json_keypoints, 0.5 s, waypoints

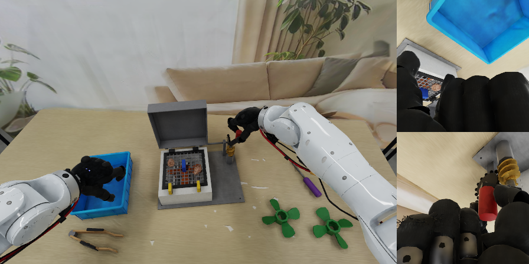R 600 -125 144, -8 42 -90, -98 -19 0, 18, tips -12 -116 221, -8 -151 192, -1 -115 125, 6 -114 112, 16 -123 108. L 384 257 172, -3 -26 -97, 100 -10 0, 43, tips -18 118 210, -1 168 197, 0 121 121, 2 119 99, 18 123 95. Camera 87 -23 721, 68 5 -74, 1 -100 -5
{"right": {"points": [609.8, -175.9, 252.2, 618.5, -122.0, 143.6, 581.5, -129.0, 143.8], "thumb": [-11.6, -115.7, 221.2], "index": [-8.4, -151.5, 191.7], "middle": [-1.3, -115.2, 124.8], "ring": [6.1, -114.2, 111.6], "little": [15.5, -123.2, 108.5]}, "left": {"points": [387.2, 288.2, 287.9, 415.5, 254.0, 172.0, 352.5, 260.1, 172.1], "thumb": [-17.9, 118.0, 210.0], "index": [-1.2, 168.3, 197.2], "middle": [-0.2, 121.4, 120.8], "ring": [1.9, 118.6, 98.9], "little": [18.5, 122.5, 95.4]}}

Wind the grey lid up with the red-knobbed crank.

{"right": {"points": [564.2, -177.0, 251.5, 564.7, -125.3, 142.7, 545.0, -128.8, 142.8], "thumb": [-11.7, -115.8, 221.2], "index": [-8.8, -152.3, 192.2]}, "left": {"points": [387.2, 288.3, 287.8, 415.1, 254.1, 171.8, 352.7, 260.1, 172.0], "thumb": [-18.0, 117.9, 210.0]}}
